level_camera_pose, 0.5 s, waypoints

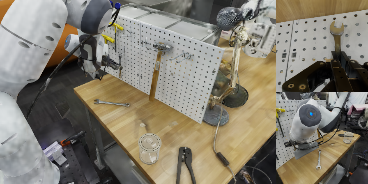R -106 627 970, 61 67 41, -55 -1 83, 11. Camera 756, 0 64 77, 100 0 0
R474657493561567541445499583011

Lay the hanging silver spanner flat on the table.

R464649479560570540442503581000
